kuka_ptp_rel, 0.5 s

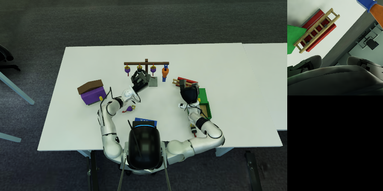R joints -71 -90 94 -20 -17 44 -51, 374 -241 195, 85 -9 -52, 45 63 63, 44, tips -30 60 130, -31 112 124, -56 44 53. L joints -94 30 -128 26 63 60 17, 454 24 216, 98 18 8, 18 -98 -5, 27, tips 23 66 122, 29 105 124, 53 41 49. Camera -126 -10 995, 48 1 -88, 0 -100 -2

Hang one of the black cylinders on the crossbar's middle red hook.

R: GRIP(41.9)
L: PTP_REL {A1 0.00, A2 0.07, A3 -0.09, A4 -0.07, A5 0.14, A6 0.07, A7 0.14}
L: GRIP(49.7)
L: SET_thumb({thumb_x 1.4, thumb_y -4.6, thumb_z 0.7})
L: SET_index({index_x 0.8, index_y 3.1, index_z 0.5})
